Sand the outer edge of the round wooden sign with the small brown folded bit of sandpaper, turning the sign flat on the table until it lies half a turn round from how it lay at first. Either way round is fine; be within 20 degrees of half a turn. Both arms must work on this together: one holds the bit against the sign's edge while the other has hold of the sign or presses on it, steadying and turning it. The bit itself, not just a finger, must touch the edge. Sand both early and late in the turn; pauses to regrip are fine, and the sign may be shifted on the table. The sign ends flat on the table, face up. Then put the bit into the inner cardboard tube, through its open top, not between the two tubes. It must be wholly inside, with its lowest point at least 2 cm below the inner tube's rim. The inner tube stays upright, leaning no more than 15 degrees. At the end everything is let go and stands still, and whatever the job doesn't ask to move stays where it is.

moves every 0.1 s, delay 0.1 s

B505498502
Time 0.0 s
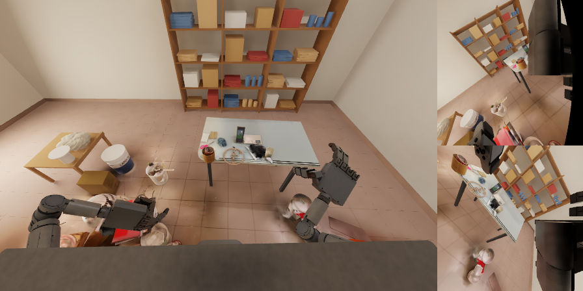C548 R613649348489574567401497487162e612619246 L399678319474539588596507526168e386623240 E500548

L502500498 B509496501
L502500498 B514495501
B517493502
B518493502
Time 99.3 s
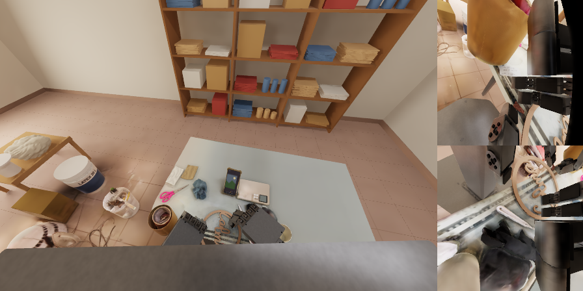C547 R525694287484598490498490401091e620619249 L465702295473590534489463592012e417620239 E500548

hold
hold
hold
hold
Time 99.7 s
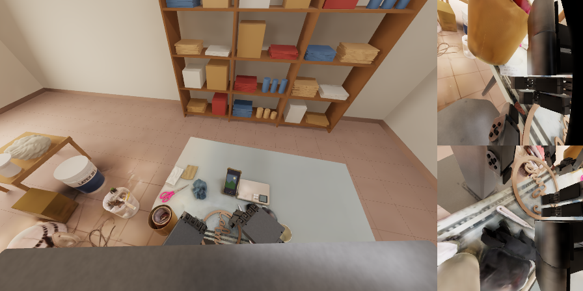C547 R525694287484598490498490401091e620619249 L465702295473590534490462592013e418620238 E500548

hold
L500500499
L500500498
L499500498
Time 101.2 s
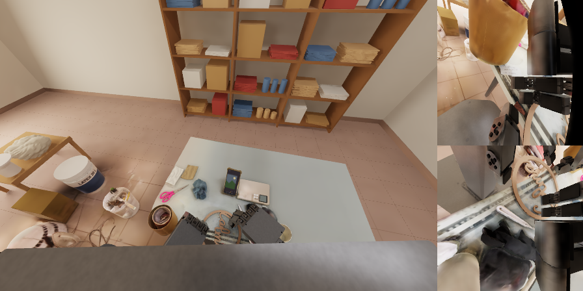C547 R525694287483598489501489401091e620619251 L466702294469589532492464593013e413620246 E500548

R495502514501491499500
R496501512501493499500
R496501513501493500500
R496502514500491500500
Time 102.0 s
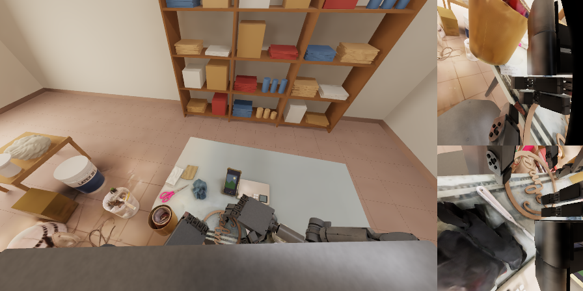C547 R522696297487598486523489403091e616615266 L466702294468589532492464593013e413620246 E500548

R497502510501494499500
R497501508501495499500
R497501507501496500500
R497501507500496500500
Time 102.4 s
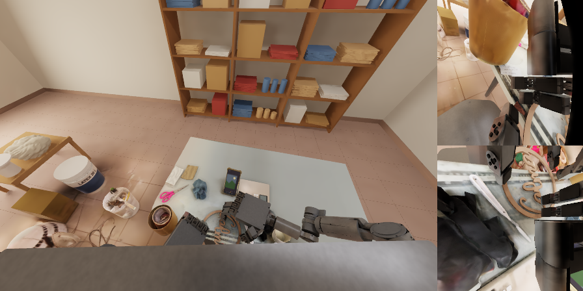C547 R520696301488598485531490406091e611613271 L466702294468589532492464593013e413620246 E500548

R498501505500497500500
R498501505501497500500
R498501504500497500500
R498501504500497500500
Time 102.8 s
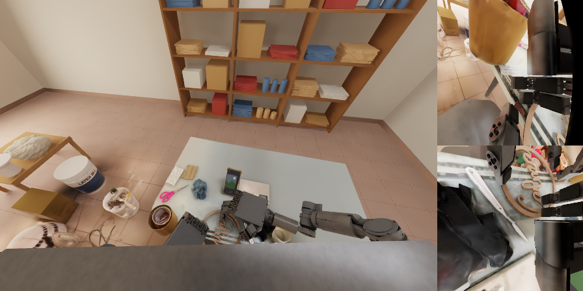C547 R520696303489598485535490407091e607612273 L466702294468589532492464593013e413620246 E500548

R498501504500497500500
R499501504500498500500
R499501503501498500500
R499501502501498499500
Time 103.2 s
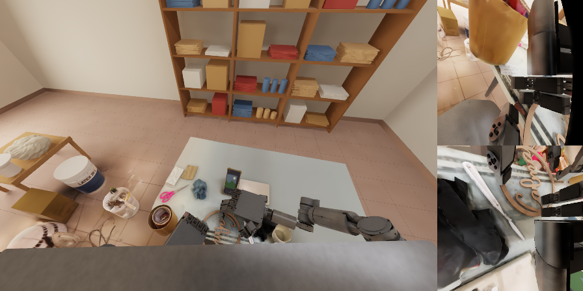C547 R519697304489598484539490408091e604612274 L466702294468589532492464593013e413620246 E500548

R498501502500498500500
R498501503
R499502502500498499500
R499501501
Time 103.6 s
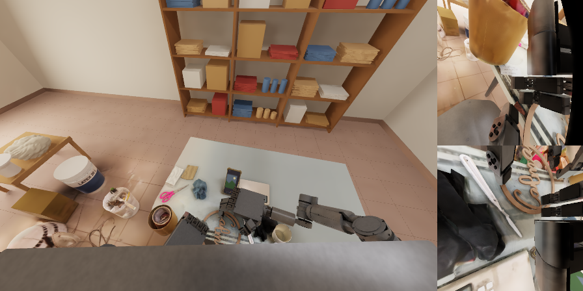C547 R519697306490598484541490409091e600612274 L466702294468589532492464593013e413620246 E500548

R498500501500498500500
R499500503
R499501502500499500500
R499501502500498500500
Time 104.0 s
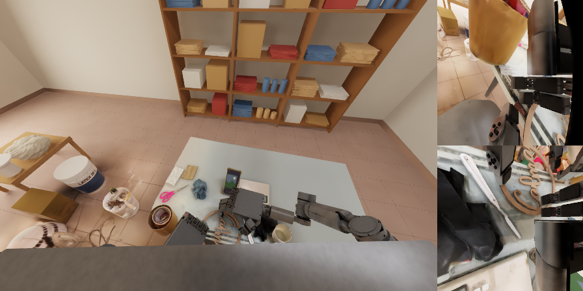C547 R518697307490598484543490411091e597612274 L466702294468589532492464593013e413620246 E500548

R498501502
R498502502501498500500
hold
Re492502494 Le504499493
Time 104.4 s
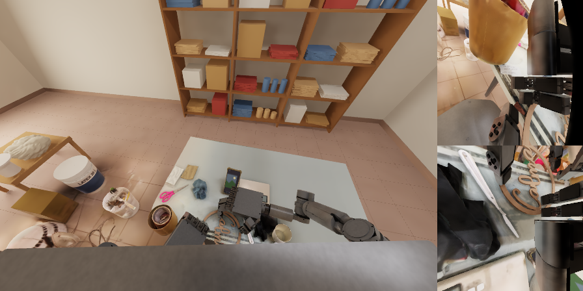C547 R518697307491598484546490412090e593613272 L466701293469589532492464593013e412620247 E500548

Re493500494 Le504497493
Re493500494 Le505497494
Re493500494 Le505497494
Re493500494 Le505497493
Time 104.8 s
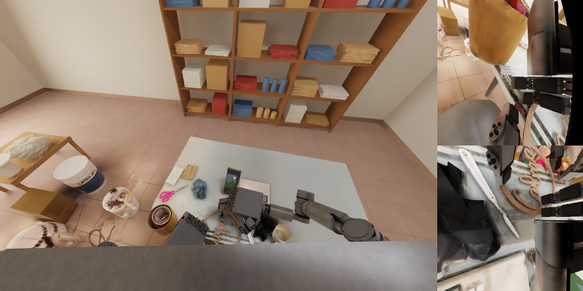C547 R518696307491598484546490412090e593613272 L466701294469590532492464593013e412620247 E500548

Re493500494 Le505497493
Re493500494 Le506497493
Re493500494 Le506497493
Re493500494 Le506497493
R500501499
R500502499
R499503499500501500500
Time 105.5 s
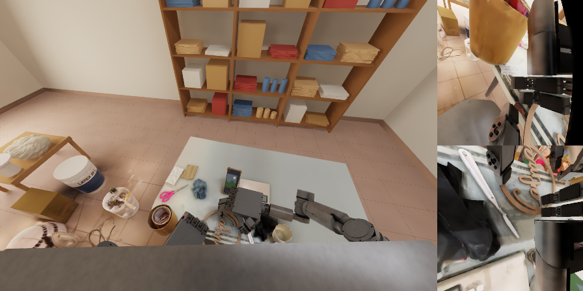C547 R518696307491598484546490412090e593613272 L466701294469590531491464593013e412620247 E500548

R499503498e504500501
R499502497e506499503 L501501500
R501503498
R500502499500501499500
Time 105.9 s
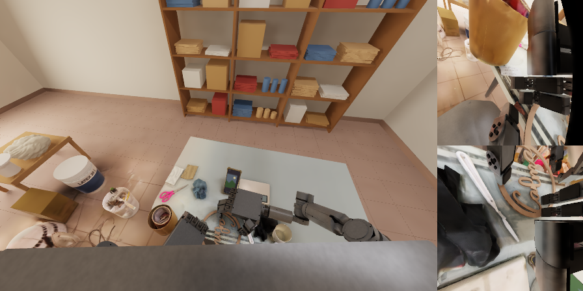C547 R517697306490598484545490412090e593613272 L465701294468589532491464593013e412620247 E500548

R500502500
R498500499e490505491 Le497502494
R500503500e486506487 L501500500e497502493
R499502503
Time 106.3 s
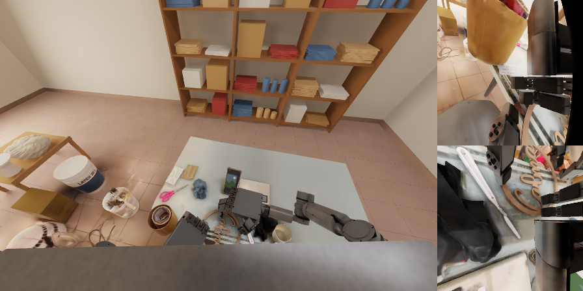C547 R517697307491598484544490411090e593613271 L466701294469589532491464593013e411621246 E500548

R499503499 L500502500
R500504500 L502501500
R501505499 L502501500
R501503500 L502502500e506498489
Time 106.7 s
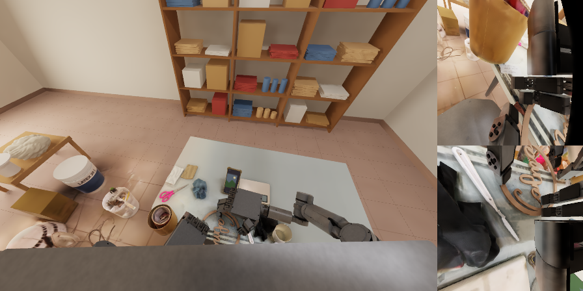C548 R513699307490598484544490411090e587616270 L463703295469590532493464593013e407622248 E500548

Le506497488
R503503499
hold
hold
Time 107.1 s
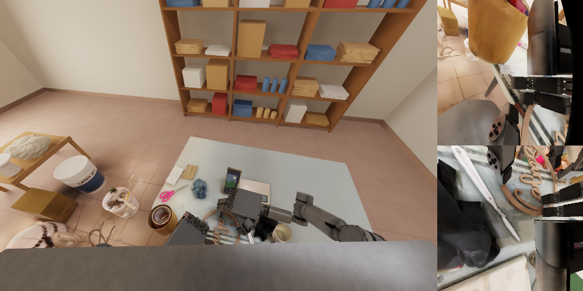C547 R516698307489598484544490411091e590615269 L466701294468589532491464593013e412620244 E500548

hold
hold
hold
hold
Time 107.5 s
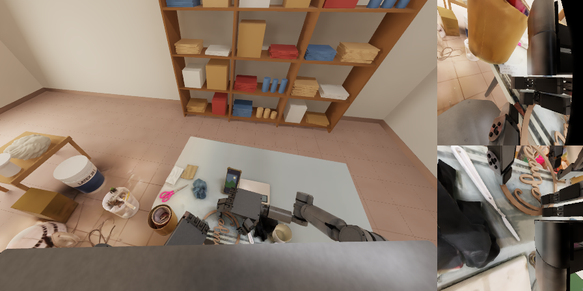C547 R516698307489598484544490411090e590615269 L466701294468589532491464593013e412620244 E500548

hold
R501499500
hold
hold
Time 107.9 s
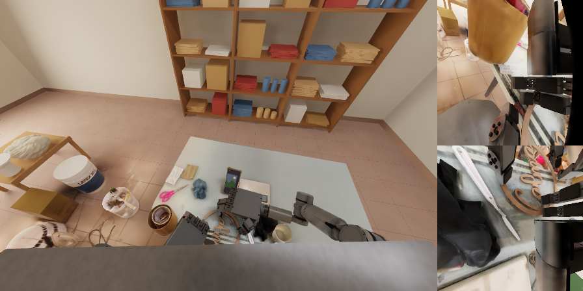C547 R517698307490598484544490411091e591615269 L466701294468589532491464593013e412620244 E500548

hold
hold
hold
hold
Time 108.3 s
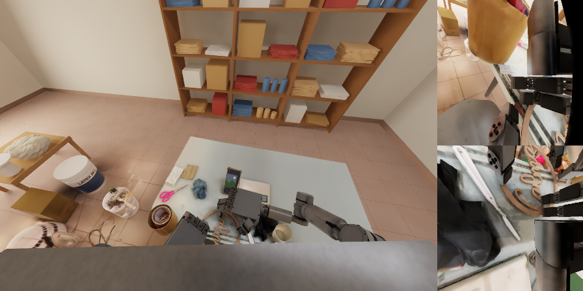C547 R517698307490598484544490411091e591614269 L466701294468589532491464593013e412620243 E500548

hold
R504504494499505500500 L500499501500500499500
R503500494500508500500
R503497491500513500500e554495515 L502497499e494503504
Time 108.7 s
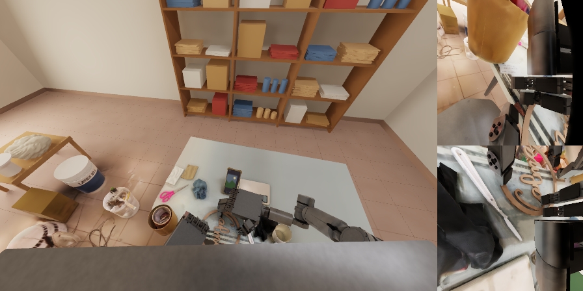C547 R517699306488598484541490409090e591615268 L466702294470590532491464593013e413620242 E500548

R503496490500519500500e565501509 L502499500e491506506
R500500500500500500500 L500500500500500500500
R500500500500500500500 L500500500
R499501506 L502501500
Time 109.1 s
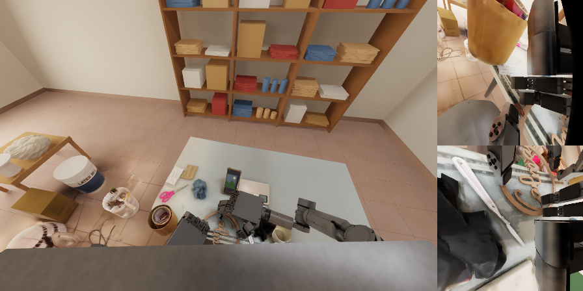C547 R516698306485597483538490408091e593615268 L467700294468589532491463593013e411621243 E500548

R498501504 L501502499
Re493502495 L501502498
L501502498
L501502499
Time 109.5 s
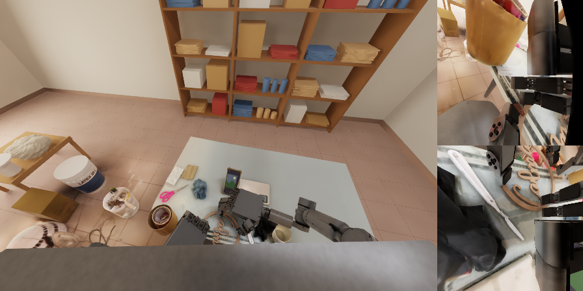C547 R516699306486597483537489408090e591615267 L467700295468589533491463593013e410621244 E500548

L502502499
hold
hold
hold
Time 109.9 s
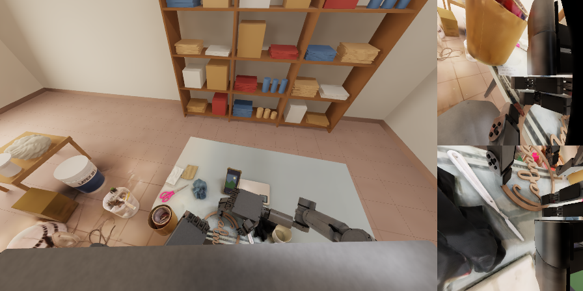C547 R516699306486597483537489408090e591615267 L466701295468589532491463593013e410621243 E500548

hold
R500498500 L496500499
R500496500 L494500499
R500496500 L495501500
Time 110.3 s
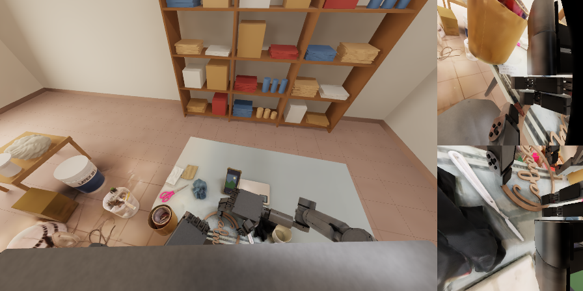C547 R516698306486597483537489408090e592615268 L466701294469589532492464593013e410621243 E500548

R499495500500498499500e518494515 L496500501
R498495499501496499500 L497500500
R497496498502495499500 L496501500
R497498498501495498500 L496501500
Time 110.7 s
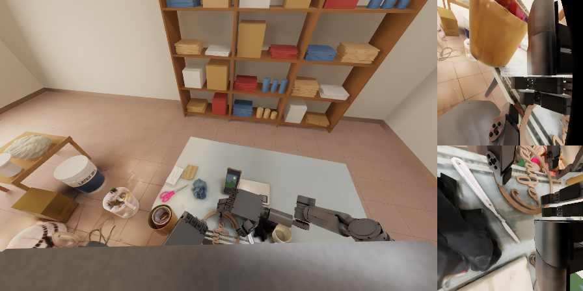C547 R515696305488598483542490410090e598612273 L464701294469589532492464593013e407621245 E500548

R498498499501496498500 L497500500
R499499499
R499500501500498500500
R498500502500496500500
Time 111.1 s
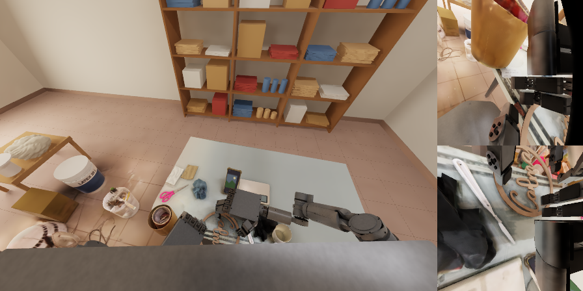C547 R515696305491598484546489412090e597611275 L464700294469589532492464593013e406622245 E500548

R499501504501496499500 Le498501494
R499501502 Le498501494
R499501502500498500500
R498501501500496500500e487506495
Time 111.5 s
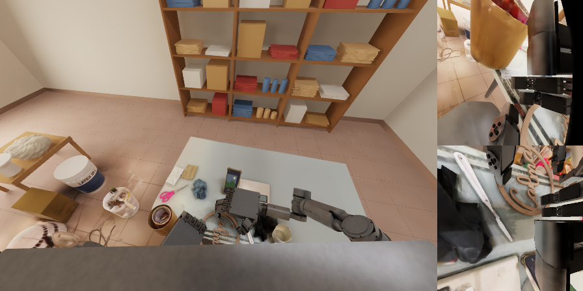C547 R515695306492598483550489414090e592612274 L463700294468589532492464593013e405622244 E500548

R498502502501496500500
R499501503500497500500
Le495504500
R499501501500498500500
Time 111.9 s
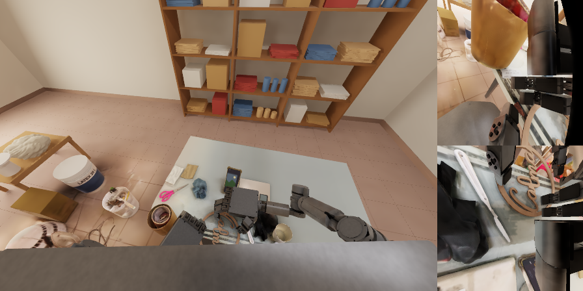C548 R511696307493598483553489416090e586613274 L460701296469589533492463593013e399624247 E500548

R499501501500497500500
R499502502500496500500 Le494505503
R499501502500497500500
R501503502501497499500
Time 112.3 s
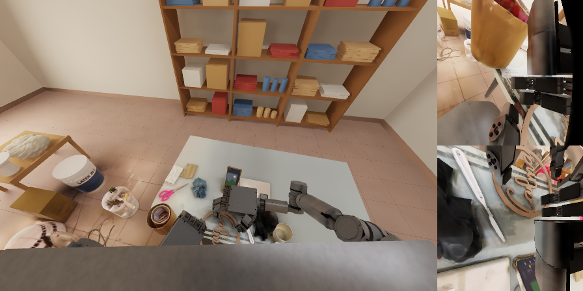C547 R513692306493598482558490419090e589611275 L464697293468589532491463593013e402622244 E500548

R499501502500497500500
R499502502500496500500
R500502501
hold
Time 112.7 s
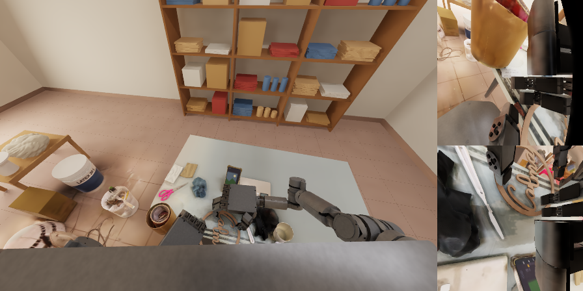C547 R513691307495598483561489421090e588610276 L464696293469589532491463593013e400622245 E500548

hold
hold
hold
hold
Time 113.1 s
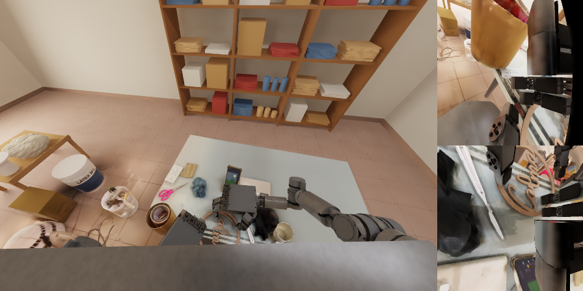C547 R514691307495598483561490422090e588610276 L464695293469589532491463593013e400622245 E500548

hold
hold
R501501499500503500500
R502500497500505501500
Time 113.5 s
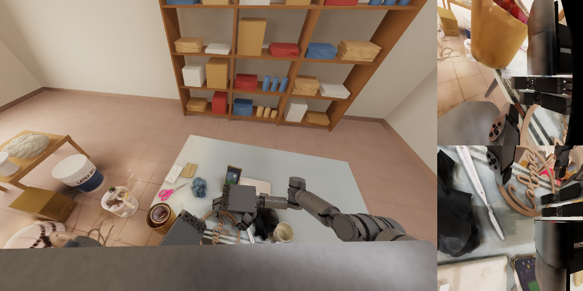C547 R514691307494598483560490421090e589610275 L463696293468589532491463592013e400622245 E500548

R502499496499504501500
R501499498500505500500 Le513490492
R501498498500505500500 Le518486488
R503498495499504500500
